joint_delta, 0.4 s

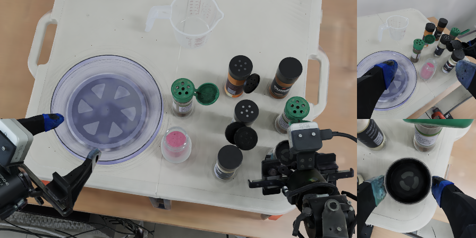R joints -10 23 -3 86 19 14 -33, 281 -197 64, 61 18 -78, 27 -96 -1, 50. L joints 48 -36 -13 127 -40 -22 8, 215 122 251, 75 -58 -31, -55 -82 18, 72. Camera 58 -42 911, 29 5 -96, 16 -99 0

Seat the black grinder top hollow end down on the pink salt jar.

R408537569671556485409458 L462477504487383519572499
